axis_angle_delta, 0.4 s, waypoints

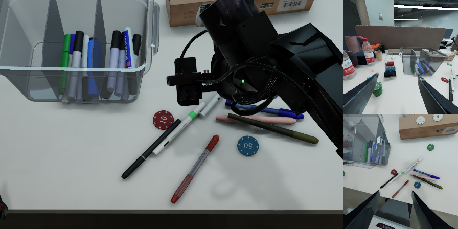R 365 -64 205, 40 22 -89, 18 -97 -15, 69. L 250 300 178, 100 -1 -1, -1 -100 0, 88. Camera 0 1 847, 44 -1 -90, 2 -100 2

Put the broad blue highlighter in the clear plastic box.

right position: -0.7 -1.5 -1.4; rotation: -0.99 0.06 0.13 5.7; gripper: 7.0
left position: 0.0 0.0 0.0; rotation: 0.96 -0.20 0.19 0.1
